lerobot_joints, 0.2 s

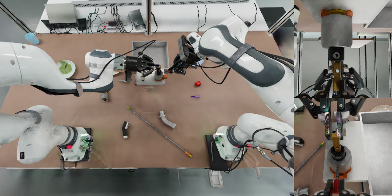R joints -22 -34 54 -136 68 115 -91, 338 -114 335, -4 58 -82, 100 2 -4, 11. L joints -84 -4 33 -133 -118 138 -42, 339 -34 373, 2 -98 -21, 100 2 0, 9. Camera -54 20 937, 35 1 -94, -1 -100 -1
{"right_j1.pos": -22.4, "right_j2.pos": -34.0, "right_j3.pos": 54.3, "right_j4.pos": -136.4, "right_j5.pos": 68.3, "right_j6.pos": 115.2, "right_j7.pos": -90.7, "right_grip.pos": 13, "left_j1.pos": -84.0, "left_j2.pos": -4.1, "left_j3.pos": 33.0, "left_j4.pos": -132.9, "left_j5.pos": -117.8, "left_j6.pos": 138.0, "left_j7.pos": -42.4, "left_grip.pos": 11}

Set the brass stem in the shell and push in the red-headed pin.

{"right_j1.pos": -22.4, "right_j2.pos": -34.0, "right_j3.pos": 54.3, "right_j4.pos": -136.4, "right_j5.pos": 68.3, "right_j6.pos": 115.2, "right_j7.pos": -90.7, "right_grip.pos": 0, "left_j1.pos": -84.0, "left_j2.pos": -3.8, "left_j3.pos": 33.1, "left_j4.pos": -133.0, "left_j5.pos": -118.0, "left_j6.pos": 137.7, "left_j7.pos": -42.1, "left_grip.pos": 0}
